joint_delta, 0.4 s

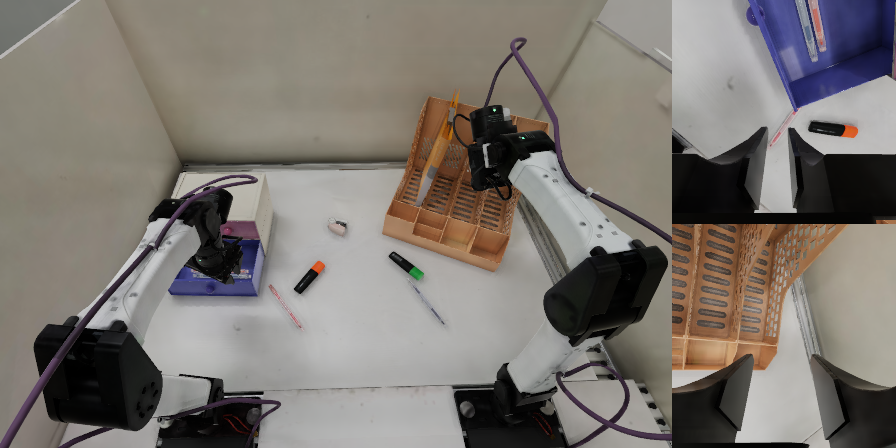R joints 9 98 101 -54 38 0, 416 -344 263, 58 -53 -61, -26 -84 48, 54. L joints -8 78 69 -69 -12 -74, 255 276 146, 21 19 -96, 91 -39 12, 22. Camera -124 53 795, 62 -2 -78, -3 -100 0

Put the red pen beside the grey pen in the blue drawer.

R500500500500500500501 L311555440600437509499
